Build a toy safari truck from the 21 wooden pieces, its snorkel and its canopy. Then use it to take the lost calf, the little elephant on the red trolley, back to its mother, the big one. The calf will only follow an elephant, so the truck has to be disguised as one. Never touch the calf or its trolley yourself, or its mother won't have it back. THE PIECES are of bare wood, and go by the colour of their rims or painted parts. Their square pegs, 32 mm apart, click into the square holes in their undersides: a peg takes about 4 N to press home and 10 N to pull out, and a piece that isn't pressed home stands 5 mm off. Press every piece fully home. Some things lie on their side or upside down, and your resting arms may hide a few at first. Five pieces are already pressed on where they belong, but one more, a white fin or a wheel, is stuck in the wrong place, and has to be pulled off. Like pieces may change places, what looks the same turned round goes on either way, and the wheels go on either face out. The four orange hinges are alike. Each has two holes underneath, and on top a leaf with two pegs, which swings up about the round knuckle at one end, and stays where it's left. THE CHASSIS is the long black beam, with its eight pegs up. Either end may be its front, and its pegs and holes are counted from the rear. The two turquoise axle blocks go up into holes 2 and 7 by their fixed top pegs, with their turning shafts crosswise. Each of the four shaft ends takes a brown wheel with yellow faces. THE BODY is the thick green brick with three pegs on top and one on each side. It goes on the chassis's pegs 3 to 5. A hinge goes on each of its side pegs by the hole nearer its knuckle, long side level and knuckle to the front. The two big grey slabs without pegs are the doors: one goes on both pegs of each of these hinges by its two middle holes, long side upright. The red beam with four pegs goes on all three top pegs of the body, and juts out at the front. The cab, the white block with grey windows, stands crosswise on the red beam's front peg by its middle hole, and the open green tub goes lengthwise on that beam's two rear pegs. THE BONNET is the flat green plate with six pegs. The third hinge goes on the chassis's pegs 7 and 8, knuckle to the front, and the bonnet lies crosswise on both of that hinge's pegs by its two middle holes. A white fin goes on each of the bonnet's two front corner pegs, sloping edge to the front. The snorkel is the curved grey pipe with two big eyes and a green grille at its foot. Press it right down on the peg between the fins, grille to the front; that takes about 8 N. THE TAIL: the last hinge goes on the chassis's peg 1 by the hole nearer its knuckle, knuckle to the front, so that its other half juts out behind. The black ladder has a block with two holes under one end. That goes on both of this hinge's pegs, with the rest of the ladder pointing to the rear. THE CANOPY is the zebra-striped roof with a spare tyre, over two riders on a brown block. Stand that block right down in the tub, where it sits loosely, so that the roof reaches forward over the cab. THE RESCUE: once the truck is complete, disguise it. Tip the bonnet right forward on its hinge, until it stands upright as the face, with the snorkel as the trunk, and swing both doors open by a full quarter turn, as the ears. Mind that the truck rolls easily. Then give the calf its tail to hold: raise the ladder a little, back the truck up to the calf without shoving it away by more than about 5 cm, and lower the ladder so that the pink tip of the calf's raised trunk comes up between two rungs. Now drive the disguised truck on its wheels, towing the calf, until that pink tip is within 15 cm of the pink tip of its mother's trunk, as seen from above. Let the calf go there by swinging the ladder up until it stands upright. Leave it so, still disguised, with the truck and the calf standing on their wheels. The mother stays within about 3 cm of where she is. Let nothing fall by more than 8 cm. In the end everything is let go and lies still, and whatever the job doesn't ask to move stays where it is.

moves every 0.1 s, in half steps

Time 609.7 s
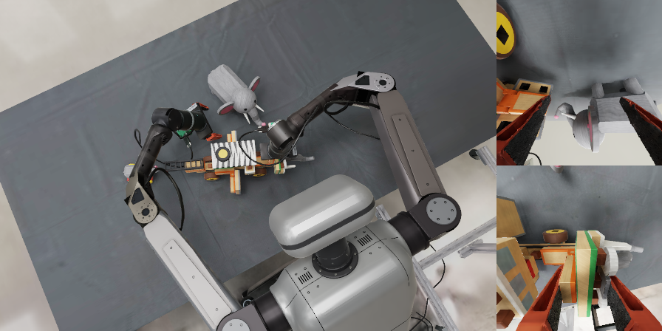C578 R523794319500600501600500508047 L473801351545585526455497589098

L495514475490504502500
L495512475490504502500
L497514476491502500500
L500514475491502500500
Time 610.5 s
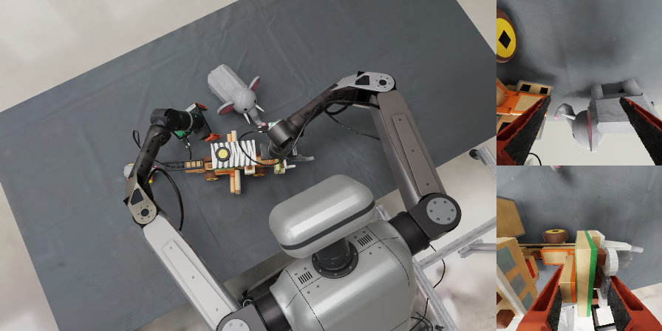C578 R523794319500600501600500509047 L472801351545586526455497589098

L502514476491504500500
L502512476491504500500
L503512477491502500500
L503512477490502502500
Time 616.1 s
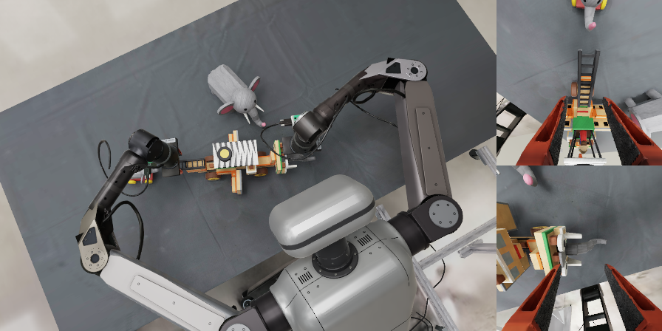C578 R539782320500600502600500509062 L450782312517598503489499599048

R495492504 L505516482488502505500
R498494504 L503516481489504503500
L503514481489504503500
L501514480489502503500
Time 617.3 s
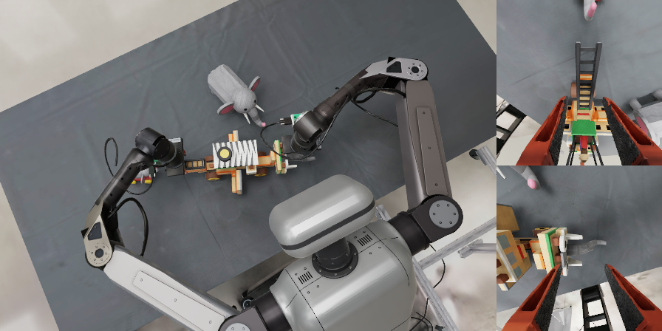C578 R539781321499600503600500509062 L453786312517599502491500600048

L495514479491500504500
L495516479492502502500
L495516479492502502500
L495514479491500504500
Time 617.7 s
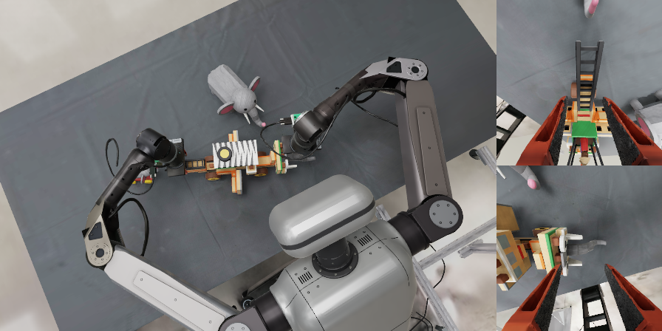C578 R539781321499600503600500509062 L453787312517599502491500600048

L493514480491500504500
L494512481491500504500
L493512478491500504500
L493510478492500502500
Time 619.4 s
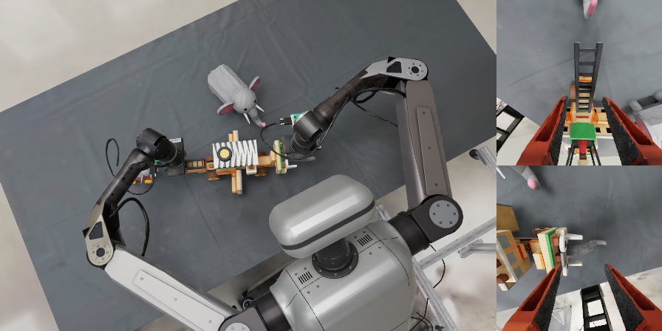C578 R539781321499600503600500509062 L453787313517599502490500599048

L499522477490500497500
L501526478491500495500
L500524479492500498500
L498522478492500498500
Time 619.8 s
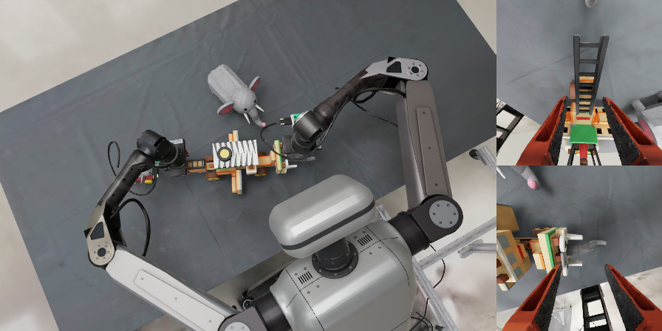C578 R539781321499600503600500509062 L454790313521598502490500600048

L498522478491500500500
L496520478491500500500
L496518478491502500500
L496518478490502502500
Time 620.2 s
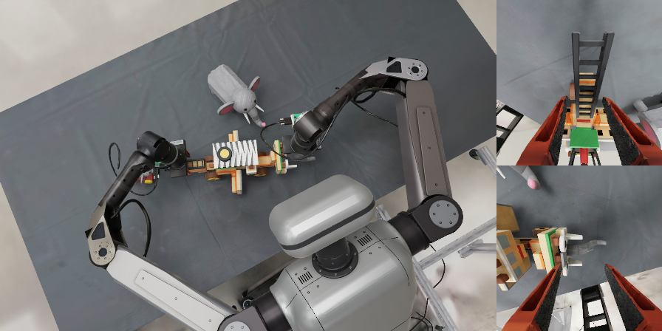C578 R539781321499600503600500509062 L455792313522597502491500600048

L496518478490500502500
L498518478492500502500
L498516478492500502500
L498516478492500502500
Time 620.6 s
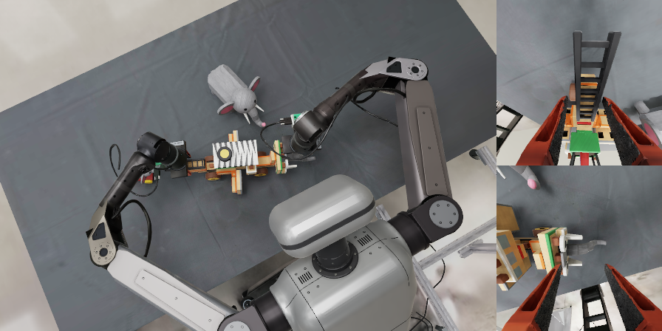C578 R539781321499600503600500509062 L455794312523597502490501600048

L495514479492500502500
L495514479492502502500
L498514478490502502500
L498514478492500502500
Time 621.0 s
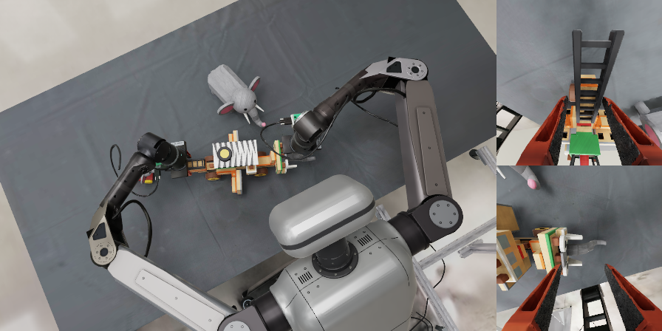C578 R539781321499600503600500509062 L455794313524597502490501599048

L498516478492500502500
L496516478492502502500
L495516479492502502500
L495514479492502502500
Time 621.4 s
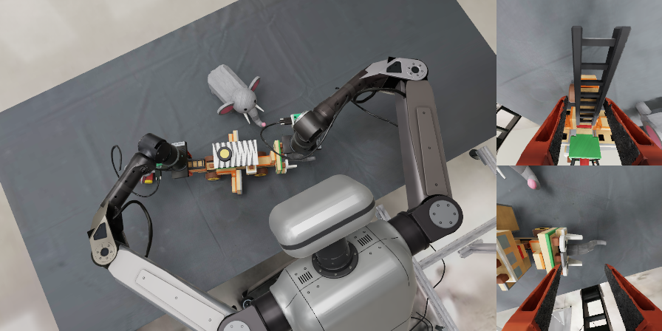C578 R539781321499600503600500509062 L456796312524597502490500599048

L496514478491502504500
L496514478491500504500
L498514478492500502500
L498512478492502502477
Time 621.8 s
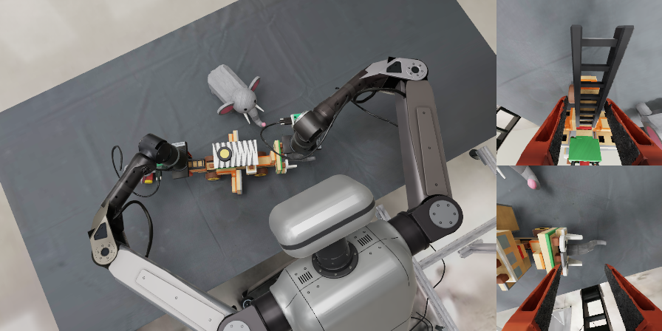C578 R539781321499600503600500509062 L456796313524597502490500599044

L495510479491502504477
L495510479489500503486
L495510475489502503494
L494510477491502504495
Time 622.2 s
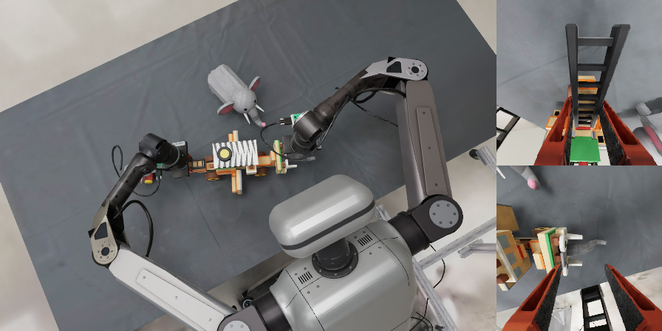C578 R539781321499600503600500509062 L456796313524597503490500599031

L494510477491502504495
L495510475490500502504
L495510475490500502500
L494510477491502504500
L497510476491502504500
L496510478490502502500
L494510477490500502500
L495510475491500504500
L495510475491502504500
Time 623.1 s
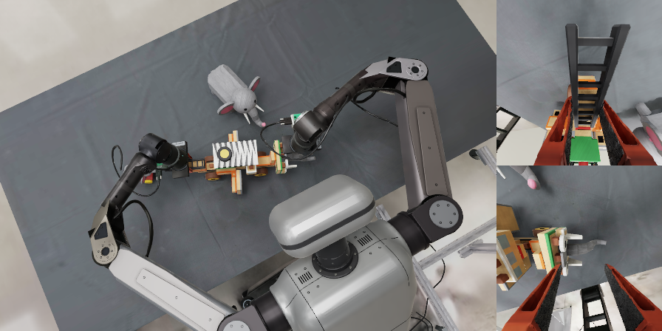C578 R539781321499600503600500509062 L456796313524597503490500599031

L494510477489502503500
L496510478490502502500
L495510475489500503500
L495510475491500504500
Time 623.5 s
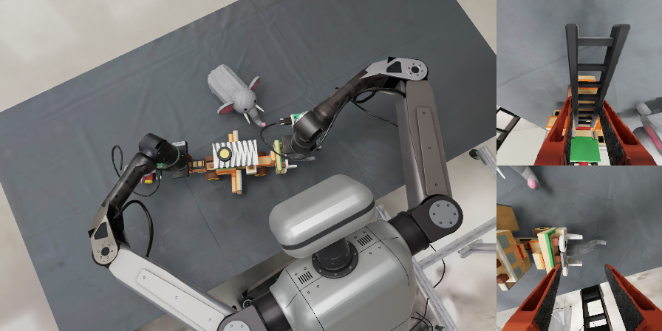C578 R539781321499600503600500509062 L456796313524597503490500600031

L494510477491502504500
L494508477490500510500
L496504478488500518500
L496502478488502530500
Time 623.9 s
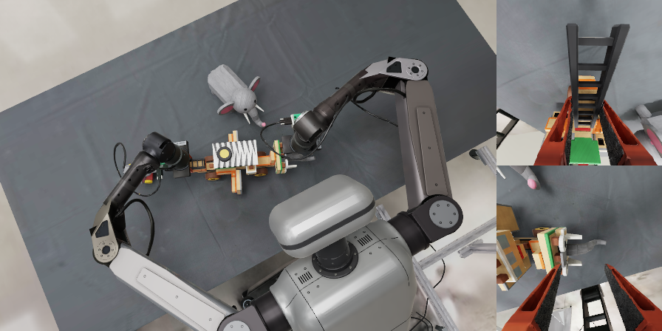C578 R538781321499600503600500509062 L456796313517599502489500599031

L497498480488502535500
L497498480488502539500
L497496480489502542500
L488500480489500528500
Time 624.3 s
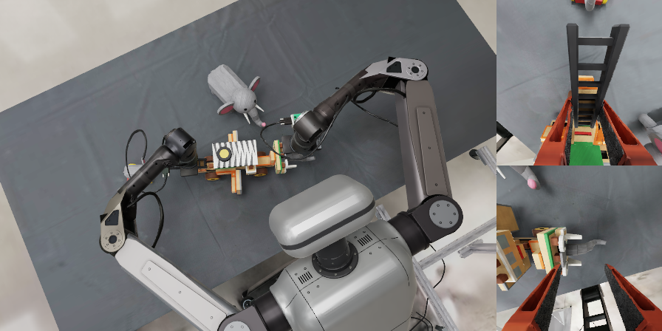C578 R538781321499600503600500509062 L457794313497600499489500599031

L479504480491500513500
L469504477491500509500
L468504476493498510500
L466504475493498510500
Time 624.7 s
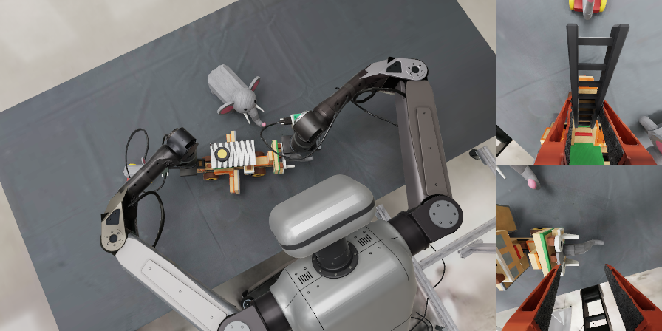C578 R538781321499600503600500509062 L455794313492600499490500600031

L468504476492498507500
L469506477492498507500
L469506477491498504500
L472506476491498504500
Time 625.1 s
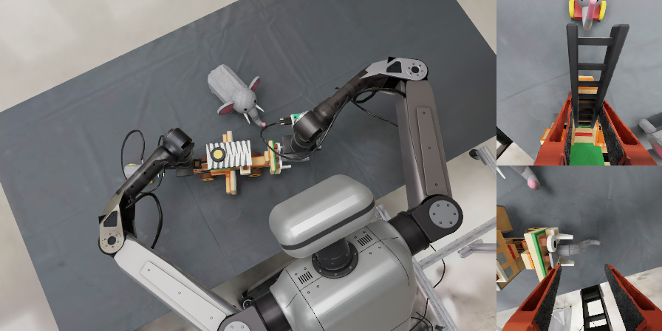C578 R538781321499600503600500509062 L452794313492600499491500600031

L474506477493498505500
L478506477493498505500
L478506477491498504500
L478506477491498504500
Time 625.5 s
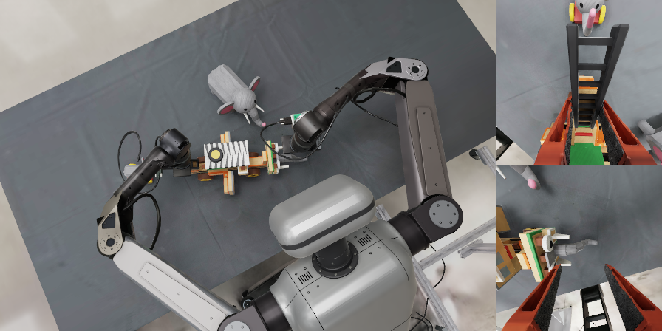C578 R538781321499600503600500509062 L450794312493600499491500600031

L477506476492498507500
L477504476492498507500
L478506477492498507500
L481506476491498504500
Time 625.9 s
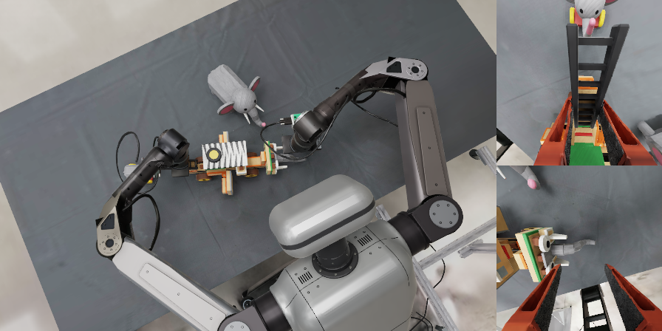C578 R538781321499600503600500509062 L449794312492600499491500600031

L478506477491498504500
L478506477492498507500
L479506475492498507500
L483506477491498504500
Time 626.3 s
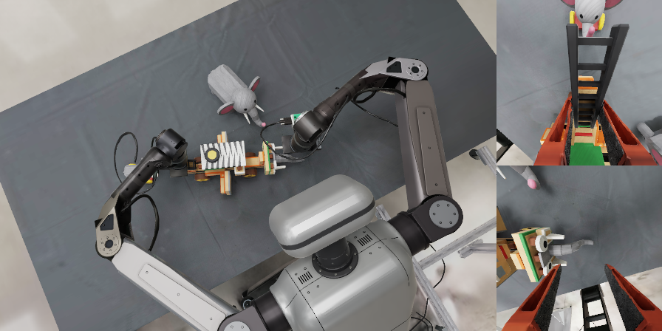C578 R538781321499600503600500509062 L448794312492600499491500600031

L481506476491498504500
L478506477493498505500
L478506477492498507500
L478506477492498507500
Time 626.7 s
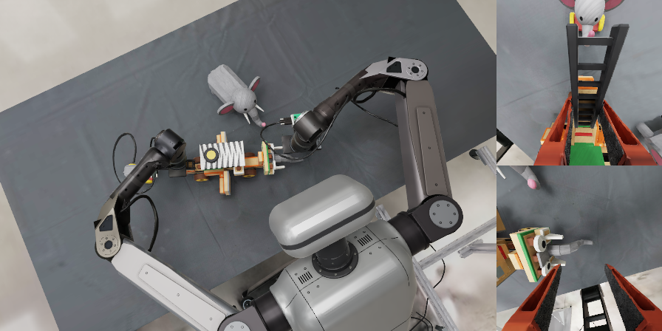C578 R538781321499600503600500509062 L447794312492600499491500600031

L481506476490498506500
L484506475491498504500
L485506476491498504500
L485506476493498505500
L485506476493498505500
L485506476491498504500
L485506478491498504500
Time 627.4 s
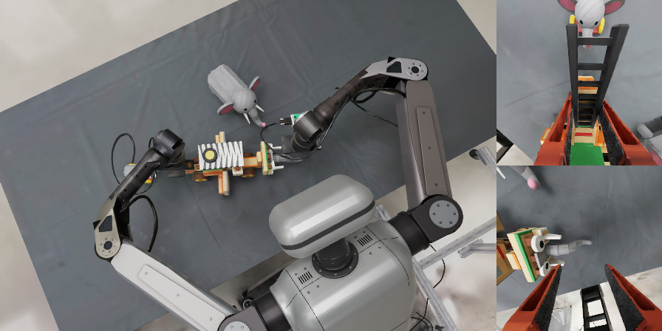C578 R538781321499600503600500509062 L446794312492600499491500600031

L487506477491498504500
L487506477492498507500
L487506477492498507500
L487506477491498504500
L487506477491498504500
L489506478491498504500
L487506477493498505500
L483506477493498505500
L481506476491498504500
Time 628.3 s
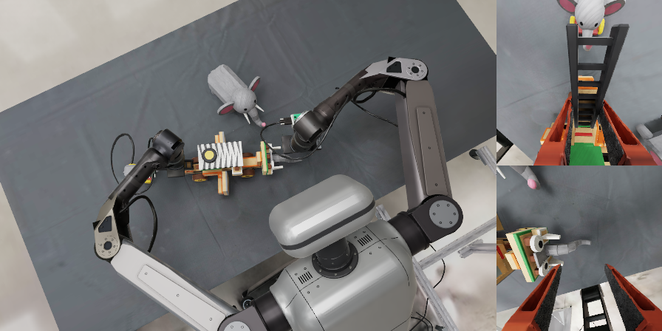C578 R538781321499600503600500509062 L446794312492600499490500600031

L477506476491498504500
L478506477491498504500
L477506476492498507500
L479506475492498507500
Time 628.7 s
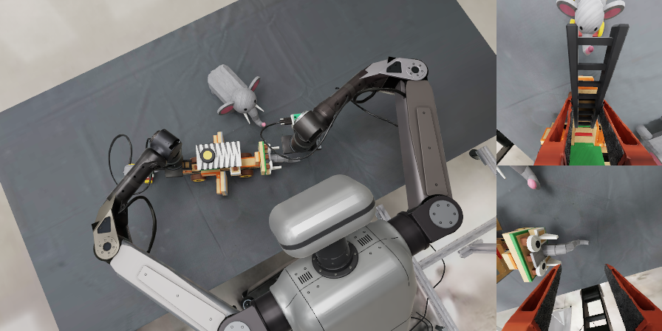C578 R538781321499600503600500509062 L444794312492600499490500600031

L479506475490498506500
L481506476491498504500
L481506476491498504500
L481506476491498504500
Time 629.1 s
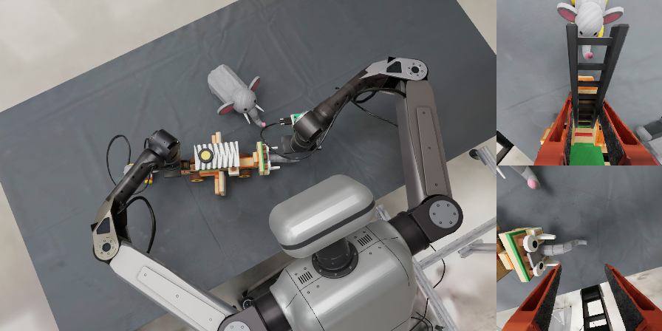C578 R538781321499600503600500509062 L443794312492600499491500600031

L481506476491498504500
L483506477491498504500
L481506476491498504500
L479506475491498504500
